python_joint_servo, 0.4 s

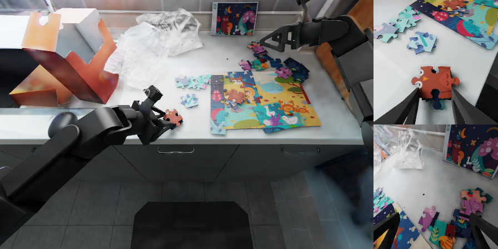R joints -47 30 21 -52 -64 44 55, 728 -251 96, 51 70 -50, 66 -69 -29, 96. L joints 13 -37 -38 114 39 -10 -47, 468 83 19, 45 -65 -61, -82 -58 0, 42. Torso joints 80. Base. Camera 219 25 430, 50 0 -87, -1 -100 0
right.servo_j([-0.817, 0.531, 0.367, -0.900, -1.116, 0.760, 0.956])
right.gripper.move(0.096)
left.servo_j([0.220, -0.651, -0.655, 1.997, 0.687, -0.180, -0.813])
left.gripper.move(0.042)
torso.move(0.080)
base.move(0.000, 0.000, 0.000)

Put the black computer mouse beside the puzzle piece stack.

right.gripper.move(0.098)
left.servo_j([0.220, -0.651, -0.655, 1.997, 0.684, -0.180, -0.821])
left.gripper.move(0.057)
base.move(0.000, 0.000, -0.001)
